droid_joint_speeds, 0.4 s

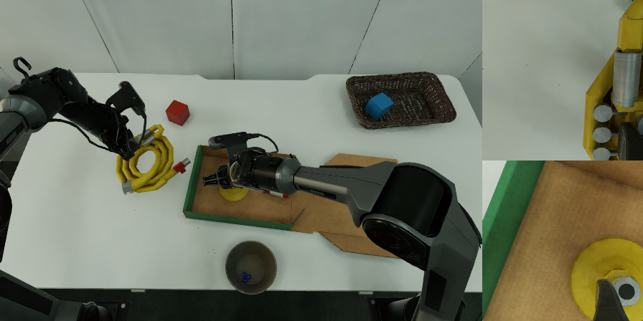R joints 53 119 -76 -29 33 61, 326 29 84, 40 15 -90, 24 -97 -6, 34. L joints 2 101 -73 -16 59 63, 367 266 174, 13 -23 -96, -81 -59 3, 14. Camera -1 17 750, 49 -1 -87, -2 -100 0

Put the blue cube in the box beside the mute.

[-0.26, -0.25, 0.23, 0.12, -0.11, -0.39, 0.60, -0.20, 0.05, -0.04, 0.07, -0.02, -0.04, 1.00]
